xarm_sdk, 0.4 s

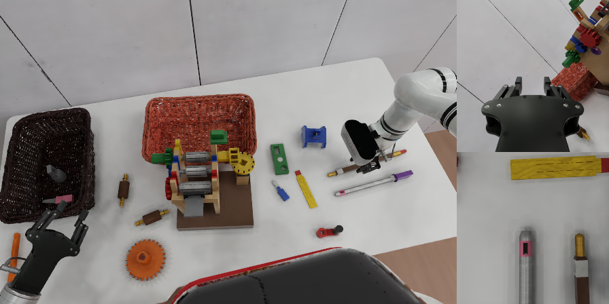R 377 -374 36, 0 0 -100, 100 9 0, 29. L 322 282 242, 81 -58 10, -36 -62 -69, 34. Camera 112 38 792, 44 -10 -89, -21 -98 0
right.set_servo_cartesian([377.5, -374.0, 35.9, 179.7, 0.3, 95.4])
right.set_gripper_position(412)
left.set_servo_cartesian([321.6, 281.8, 241.8, -81.9, -45.5, -131.6])
left.set_gripper_position(494)

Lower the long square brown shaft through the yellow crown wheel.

right.set_servo_cartesian([377.8, -372.9, 21.2, 179.7, 0.3, 95.4])
right.set_gripper_position(407)
left.set_servo_cartesian([321.6, 281.7, 241.7, -82.0, -45.5, -131.5])
left.set_gripper_position(495)
